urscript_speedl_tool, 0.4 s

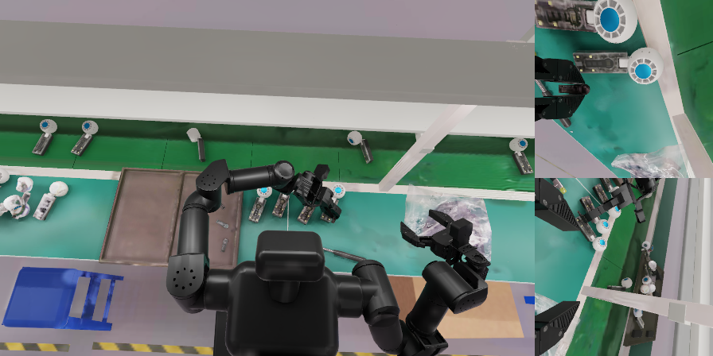R 498 1006 284, -31 59 74, 93 2 38, 108. L 279 1193 341, 51 82 -25, 74 -57 -36, 18. Camera 1276, 1 92 39, 100 -1 0

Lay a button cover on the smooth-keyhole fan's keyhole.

speedl(in_tool([0.000, 0.000, 0.000, 0.00, 0.00, 0.00]), a=5) # right
rq_move(0) # right
speedl(in_tool([0.007, 0.008, 0.028, -0.04, 0.02, -0.02]), a=5) # left
rq_move(244) # left
